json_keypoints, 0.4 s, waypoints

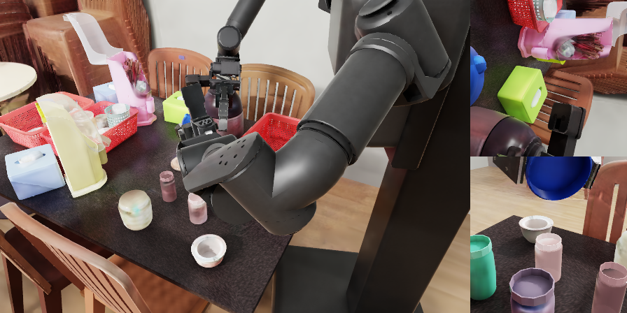R 331 -119 199, -9 87 -49, 12 -48 -87, 77. L 402 -37 233, 43 -85 -30, -87 -48 14, 60. Camera 169 759 700, 12 -81 -57, -99 -14 0
{"right": {"points": [342.2, -222.5, 257.9, 325.2, -95.2, 241.4, 336.7, -141.9, 156.7]}, "left": {"points": [350.7, 65.3, 268.9, 367.4, -56.4, 238.8, 436.6, -18.0, 227.9]}}

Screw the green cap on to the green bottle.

{"right": {"points": [237.9, -190.6, 243.2, 216.4, -85.8, 170.0, 239.0, -164.6, 116.2]}, "left": {"points": [340.3, 36.7, 282.4, 370.0, -62.5, 212.9, 416.3, -15.2, 198.2]}}
